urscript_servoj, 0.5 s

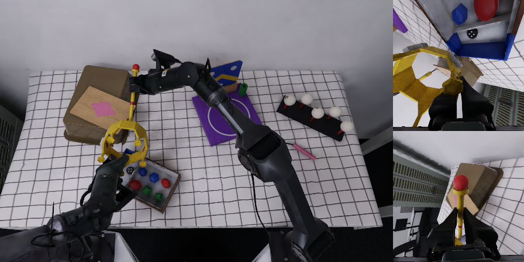R joints 37 140 -136 42 50 6, 439 176 198, 18 80 -57, 34 -59 -73, 11. L joints -55 63 -16 71 49 26, 233 241 128, 76 16 -63, -52 73 -44, 5. Camera 0 3 850, 41 -2 -91, -1 -100 1
servoj([0.6482, 2.4376, -2.3672, 0.7349, 0.8716, 0.1105]) # right
rq_move(228) # right
servoj([-0.9682, 1.1034, -0.2808, 1.2368, 0.8554, 0.4485]) # left
rq_move(243) # left

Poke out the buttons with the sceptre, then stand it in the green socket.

servoj([0.7167, 2.2774, -2.0155, 0.8582, 0.6749, -0.0560]) # right
rq_move(255) # right
servoj([-0.9713, 1.0957, -0.2682, 1.2317, 0.8756, 0.4483]) # left
rq_move(255) # left
